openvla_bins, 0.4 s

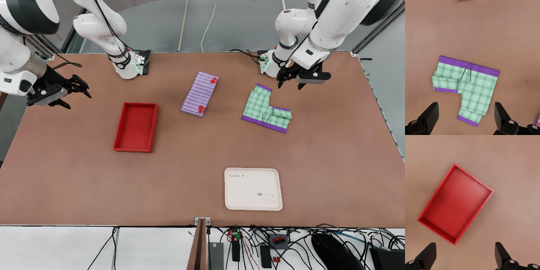R -491 -134 627, 2 31 95, -84 52 -15, 83. L 365 -204 662, 4 34 94, -99 -9 7, 78. Camera 939, -2 -33 -94

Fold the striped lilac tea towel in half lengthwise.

156 122 155 126 115 88 216 98 110 158 127 130 134 219
